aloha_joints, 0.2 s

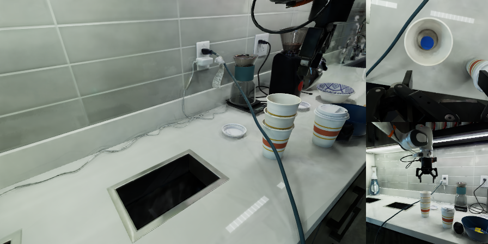R joints 9 3 2 -107 3 116 144, 592 125 267, 8 8 -99, 72 -69 0, 84. Camera 97 429 397, 89 4 -46, 1 -100 -6
[0.160, 0.060, 0.029, -1.864, 0.060, 2.026, 2.516, 1.00]

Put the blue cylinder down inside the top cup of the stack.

[0.166, 0.049, 0.024, -1.875, 0.072, 2.027, 2.512, 1.00]
